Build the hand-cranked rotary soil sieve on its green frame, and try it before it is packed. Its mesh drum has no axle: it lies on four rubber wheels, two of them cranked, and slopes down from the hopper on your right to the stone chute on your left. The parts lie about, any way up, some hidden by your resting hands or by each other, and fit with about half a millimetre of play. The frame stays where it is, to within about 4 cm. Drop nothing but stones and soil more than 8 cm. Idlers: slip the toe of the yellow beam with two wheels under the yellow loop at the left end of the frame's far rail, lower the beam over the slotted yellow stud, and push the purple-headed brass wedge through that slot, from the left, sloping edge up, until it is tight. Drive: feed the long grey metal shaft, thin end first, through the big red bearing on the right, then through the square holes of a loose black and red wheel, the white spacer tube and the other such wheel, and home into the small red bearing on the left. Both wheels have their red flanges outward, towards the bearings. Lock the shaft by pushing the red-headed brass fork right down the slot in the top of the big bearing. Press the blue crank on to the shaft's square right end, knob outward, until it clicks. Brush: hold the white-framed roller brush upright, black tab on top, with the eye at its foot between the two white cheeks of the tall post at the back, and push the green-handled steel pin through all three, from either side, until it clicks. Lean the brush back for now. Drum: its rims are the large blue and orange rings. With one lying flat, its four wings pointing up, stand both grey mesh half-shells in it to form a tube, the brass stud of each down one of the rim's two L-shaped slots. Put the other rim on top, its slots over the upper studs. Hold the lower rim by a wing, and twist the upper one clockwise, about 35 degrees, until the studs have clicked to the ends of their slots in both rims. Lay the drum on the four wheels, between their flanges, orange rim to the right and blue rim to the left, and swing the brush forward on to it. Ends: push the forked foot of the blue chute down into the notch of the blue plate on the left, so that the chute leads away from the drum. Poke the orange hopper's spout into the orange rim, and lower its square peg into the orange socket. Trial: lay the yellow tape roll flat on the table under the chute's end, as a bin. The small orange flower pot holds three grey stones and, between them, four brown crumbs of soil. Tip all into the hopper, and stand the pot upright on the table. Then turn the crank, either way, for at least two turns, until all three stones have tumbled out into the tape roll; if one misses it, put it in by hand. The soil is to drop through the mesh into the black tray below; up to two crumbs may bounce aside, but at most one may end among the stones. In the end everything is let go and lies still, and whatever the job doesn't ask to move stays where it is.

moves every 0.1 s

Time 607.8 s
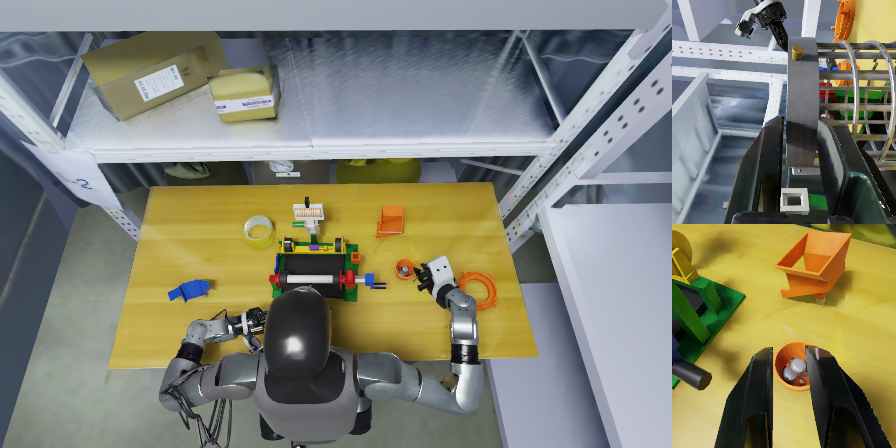C562 R559735343460551576590503544017e570714264 L475741311597495523506600497018e415730266

L498503498504499503490
L503502499503501505490
L507501498503503505490
L505500499502502503490
L503499500
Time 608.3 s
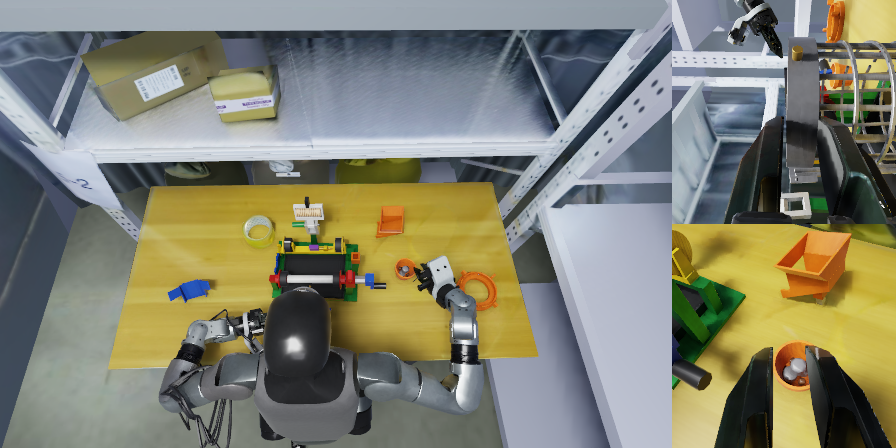C562 R559735343460551576590503544017e570714264 L476742311598499521501600500018e415730265

L501498500
hold
hold
hold
hold
hold
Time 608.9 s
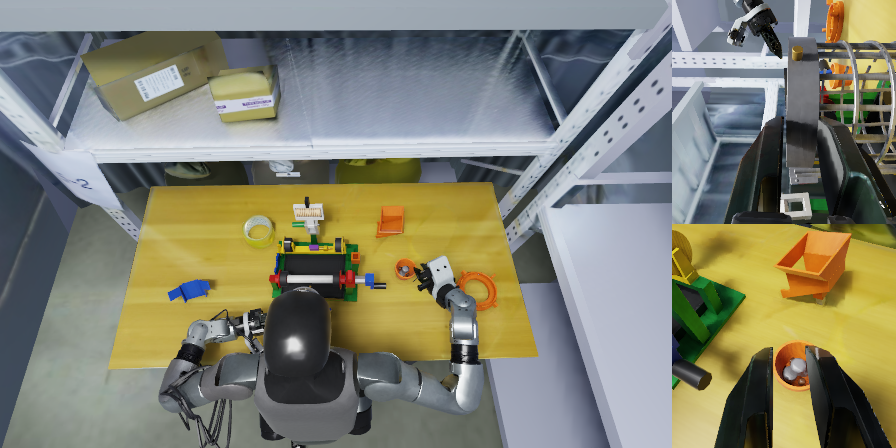C562 R559735343460551576590503544017e570714264 L476741310598499521500600501018e415730265

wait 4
L500502501
L500504501
L500504501
L500504501
L500504501
